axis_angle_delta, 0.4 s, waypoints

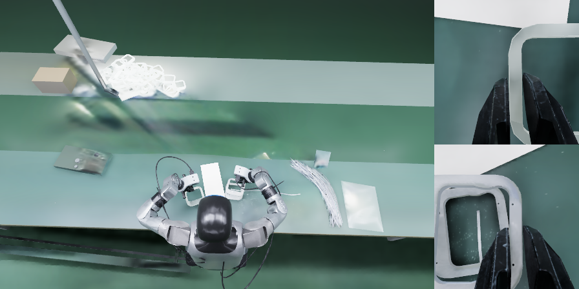R 318 -107 48, 12 56 -82, 97 -23 -2, 9. L 258 129 60, 14 -47 -87, -94 -34 3, 9. Camera -150 6 1191, 51 0 -86, 3 -100 1

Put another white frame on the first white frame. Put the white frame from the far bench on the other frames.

right position: -0.1 0.1 0.4; rotation: 0.21 -0.30 0.93 2.9; gripper: 0.0
left position: 0.7 -1.0 0.4; rotation: 0.02 -0.30 -0.96 3.2; gripper: 0.0
